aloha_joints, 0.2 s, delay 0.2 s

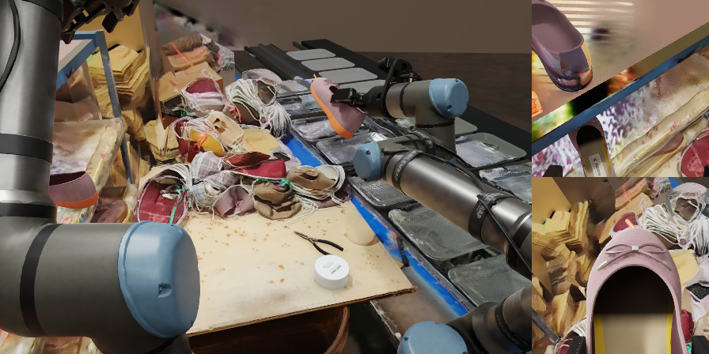R joints -76 -69 -119 -13 101 25, 523 -260 512, 86 38 -35, 21 -87 -45, 69. L joints -97 -79 -53 -112 127 -50, 366 290 738, 44 56 -70, 79 -62 0, 88. Camera -417 72 910, 83 -11 -54, -14 -99 0
[-1.693, -1.377, -0.924, -1.953, 2.222, -0.881, 1.00, -1.327, -1.204, -2.081, -0.229, 1.763, 0.432, 0.79]

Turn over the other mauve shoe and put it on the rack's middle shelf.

[-1.693, -1.376, -0.924, -1.953, 2.222, -0.881, 1.00, -1.108, -1.482, -1.755, -0.374, 1.769, 0.259, 0.34]
